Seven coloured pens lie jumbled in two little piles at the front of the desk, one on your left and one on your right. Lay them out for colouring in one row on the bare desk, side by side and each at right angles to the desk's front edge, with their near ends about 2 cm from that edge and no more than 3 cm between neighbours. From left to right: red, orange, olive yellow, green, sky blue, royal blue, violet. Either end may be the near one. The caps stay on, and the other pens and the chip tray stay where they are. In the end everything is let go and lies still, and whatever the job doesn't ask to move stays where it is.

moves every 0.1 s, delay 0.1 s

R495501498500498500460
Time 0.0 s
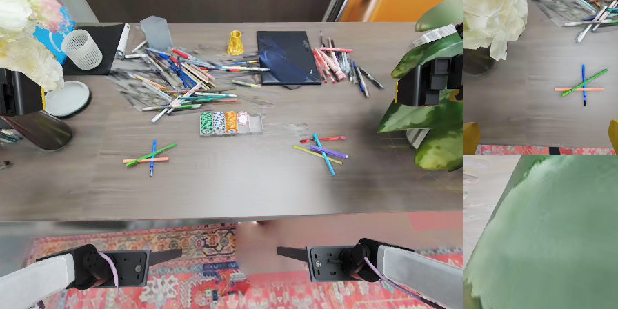C565 R591569310500588548600500500094 L412567303497588547600500506094

R491502496499496499460
R480509491497488498460
R471513486496482496469
R465526483494470494479
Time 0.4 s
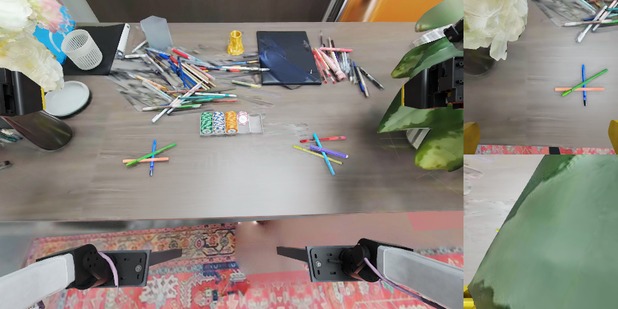C565 R588571310498589545600500506039 L412567303497588547600500506094

R464536483493461492493
R473548490492453491500
R480555498491446491500
R493557508492443491500
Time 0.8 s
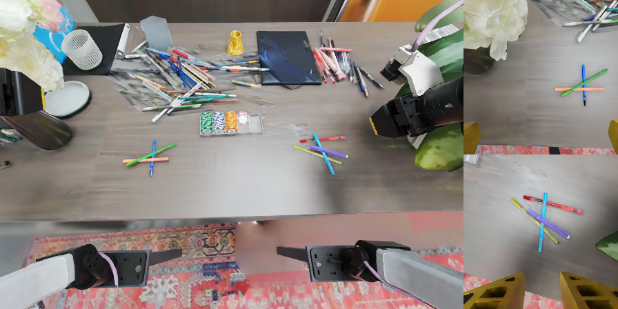C565 R578584305490594533590495542025 L412567303497588547600500506094

R500560515491440492500
R508555518492444493500
R515549517493449495500
R516537514496459497500
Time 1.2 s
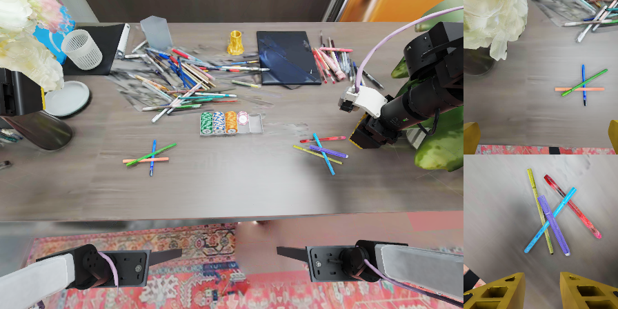C565 R579603310486598514556497583025 L412567303497588547600500506094

R516529510496466498500
R513519506497475499500
R511513504498482499500
R508505502499489499500
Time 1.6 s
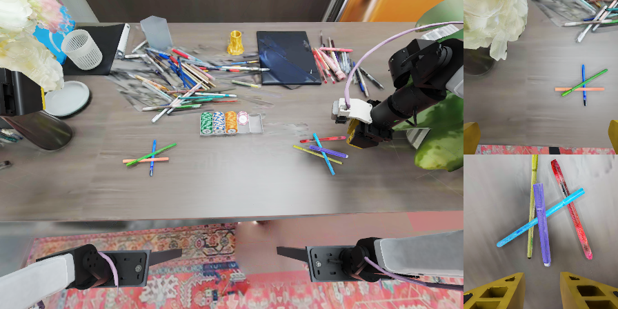C565 R584614314485599505528499596025 L412567303497588547600500506094

R506501501499493500500
R504499499498496500500
R503499498498498501500
R502499496497499501500
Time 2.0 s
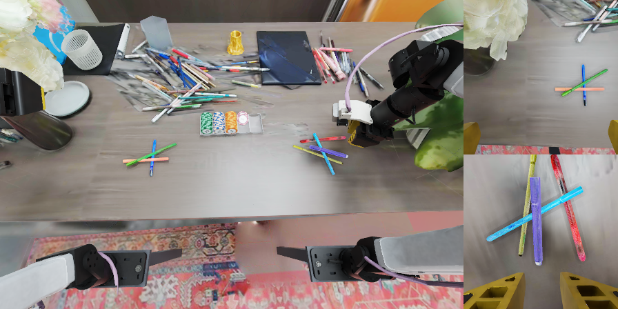C565 R585615316486599506521497598025 L412567303497588547600500506094

R501499496497499501500
R501499496497499501500
R501499496497500501500
R500499495497500501500
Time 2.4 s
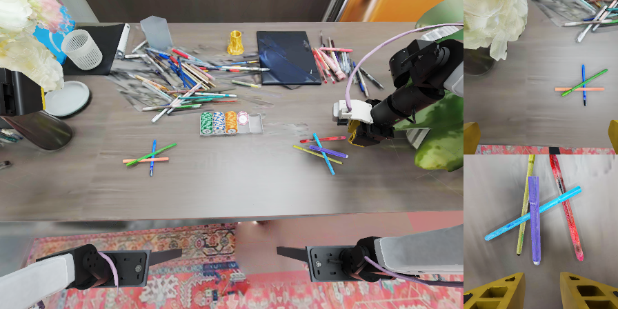C565 R586615316486599506520497598025 L412567303497588547600500506094

R499499494497500501500
R499500495
R499500497
hold
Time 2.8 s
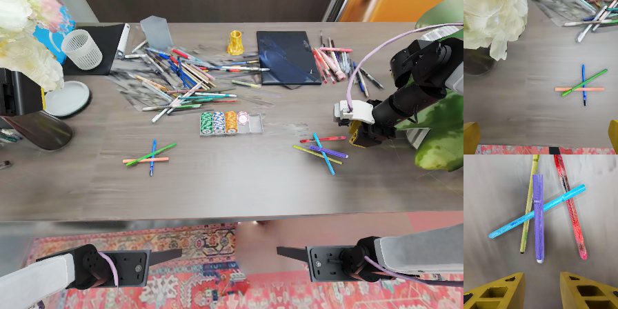C565 R586615315486599504520499598025 L412567303497588547600500506094

hold
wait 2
R498512500
R496524500
R495540500
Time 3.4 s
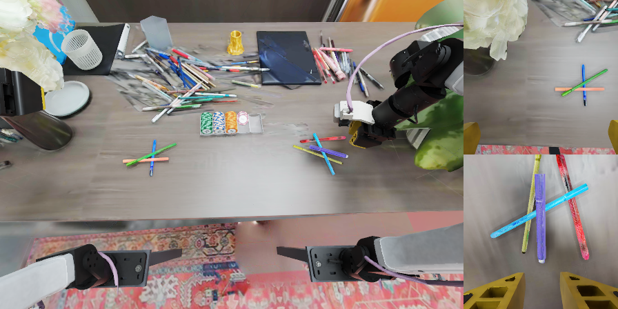C565 R586616315486599503520500598025 L412567303497588547600500506094

R494550501
R496550504
R496545507504501499500
R497528509505501499500
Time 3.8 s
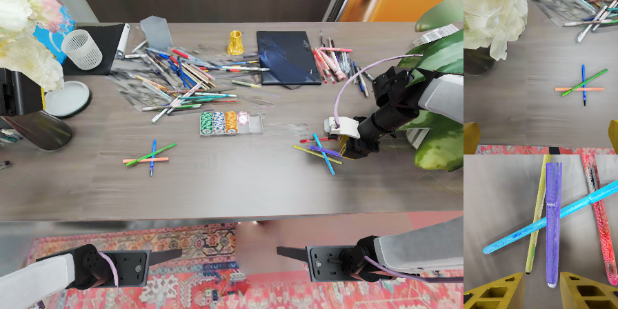C565 R586630312485599500520504598025 L412567303497588547600500506094

R497515509505501499500
R497506508504501499500
R497505503
R496505500
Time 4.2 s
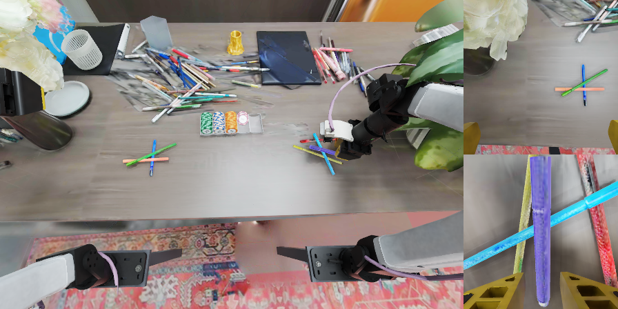C565 R586634315486599504521500598025 L412567303497588547600500506094

R496505499
R497508498
R499510498
R500511499
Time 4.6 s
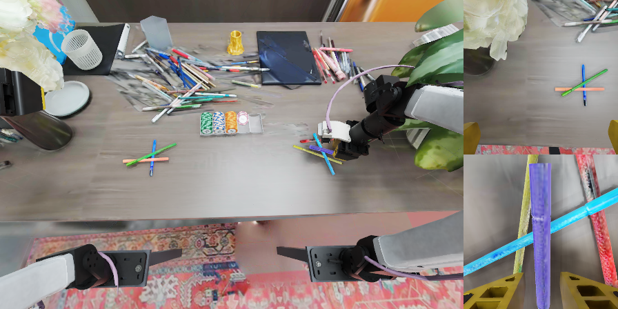C565 R585635314486599504521499598025 L412567303497588547600500506094

R500511500
R500508501
R500505501
R500502501
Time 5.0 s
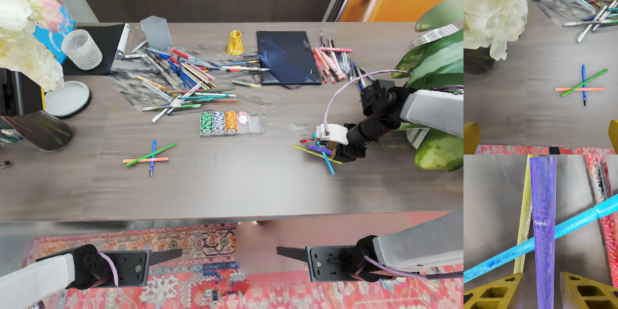C565 R585638314486599504521499598025 L412567303497588547600500506094

R500502499
R500502499
R500502499
R501501499
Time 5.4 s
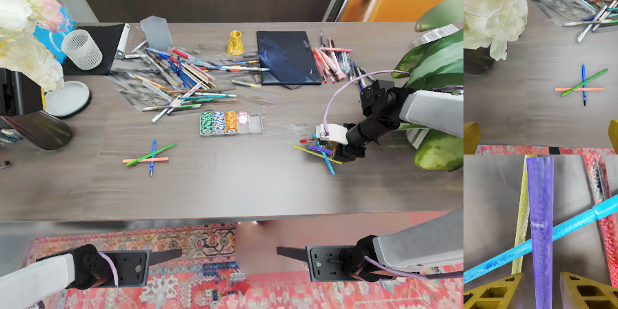C565 R585638315486599504521499598025 L412567303497588547600500506094

hold
hold
hold
R501500499500500500474
R501500499500500500474
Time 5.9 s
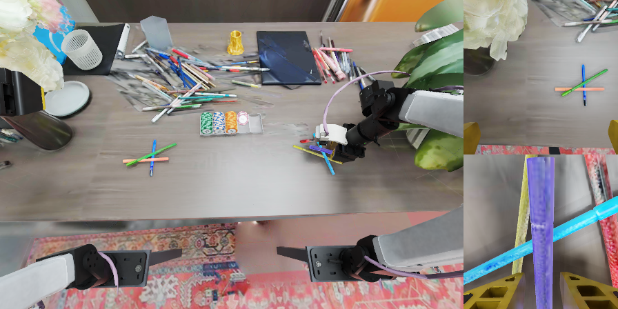C565 R585639314486599504521499598017 L412567303497588547600500506094

R501500499500500500491
R501500500500500500491
R501500500500500500491
R501497502 L502502501500501500460
R501494503 L503505501499502501460
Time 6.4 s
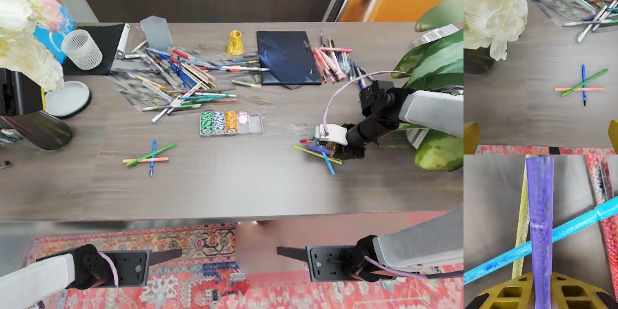C565 R585639314486599504521499598009 L412567303497588547600500506085

R501491504 L507511503497505501460
R500488504 L511517503496507502470
R500482505 L515524505494512504480
R501478504 L518529507492516505494
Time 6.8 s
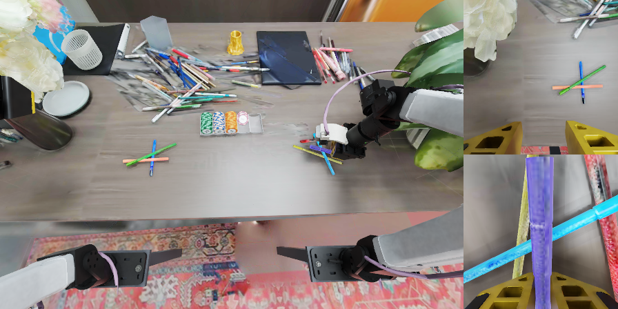C565 R585638314486599503521500598009 L414570304499589545600501501029

R497467501 L521533509490522507500
R493456499 L522538511487526508500
R471456488501511499491 L523542511485529509500
R450460477500522498491 L524543510484531510500
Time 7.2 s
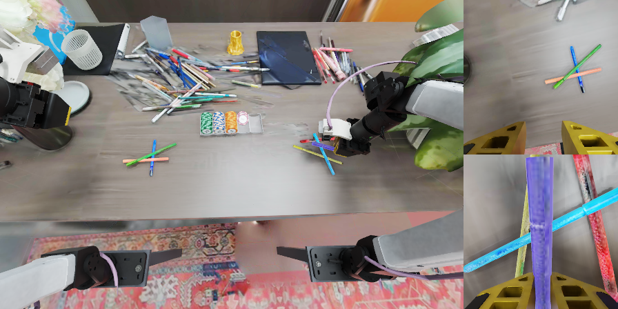C565 R584631315486599502522501598009 L422581306503594534597505478026

R432472465497536498491 L524542509484533510500
R429484459494549498491 L524542508483534510500
R431493459494560498491 L522542507483533510500
R433496462494567497491 L522542505483532510500
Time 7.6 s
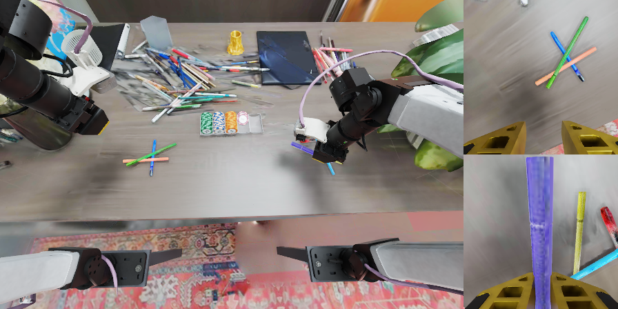C565 R561624305490599503545502589009 L431594310503599517584507447026

R434498465496570496491 L520538504486529509500
R431500466497572496491 L518534503487525508500
R435504469498566496491 L515528503490520506500
R437508473498561497491 L512525501490517505500
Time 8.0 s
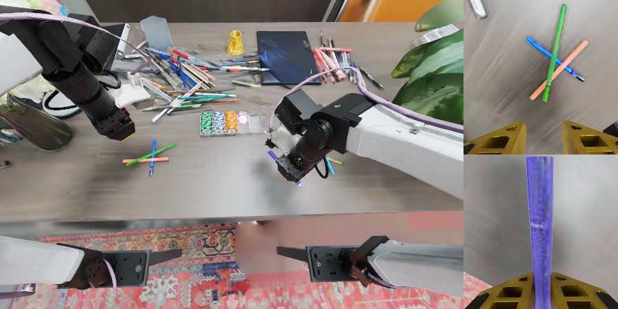C565 R540625292495600501582503557009 L438606313498600503565504424026

R448509482500551498491 L510519501493513504500
R459509491502542499491 L508515501494510503500
R473507501504530501491 L506511500495507503500
R480506506505521502491 L504509499496505502500
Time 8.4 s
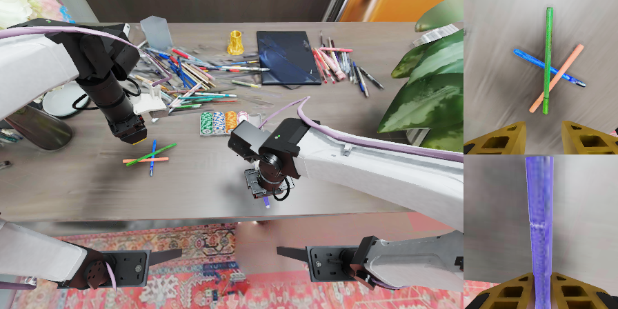C565 R525631282502600496598499518009 L442612314494600498555502417026

R486503508505513503491 L502506499497503502500
R489501508505508502491 L501503498497502501500
R493500507504504501491 L500503497497501501500
R495499506503502501491 L500503496496501501500
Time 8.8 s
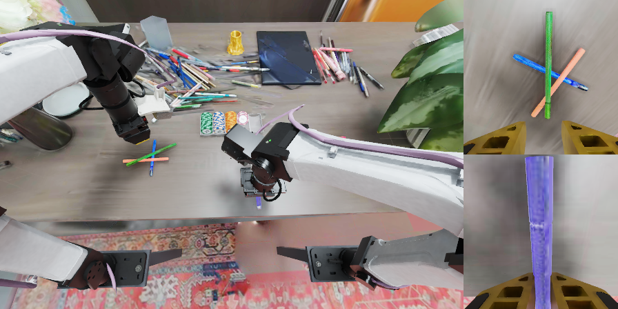C565 R522633282500600498600500504009 L443614315494600498553502415026

R496498506503501501491 L500503496496501501500
R496498506503501501491 L500503495496501501500
R496498505503501501491 L500501495497501501500
R497498505 L500499496
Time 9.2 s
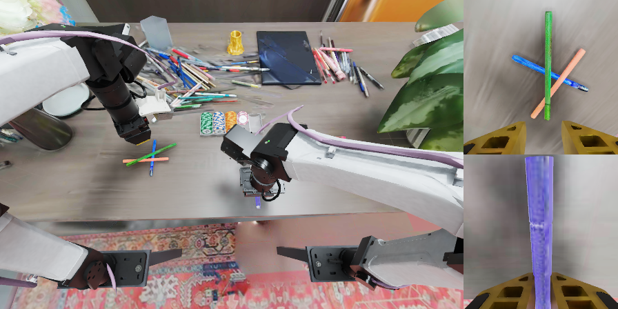C565 R522633283500600499600500503009 L443615315493600497553501415026

R497498504 L499498497
R497498503 L499499498
R498498502
R498498501
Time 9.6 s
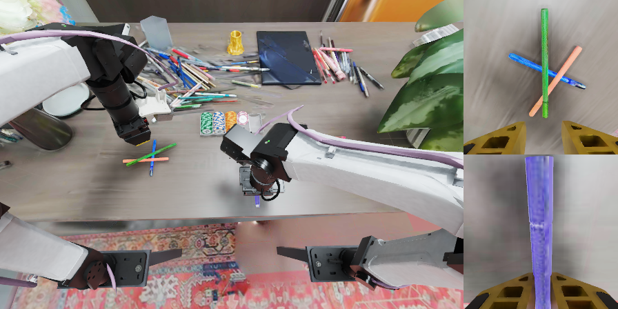C565 R522633283500600500600500502009 L443614314493600496552500415026

R498498501
R498498501
hold
hold
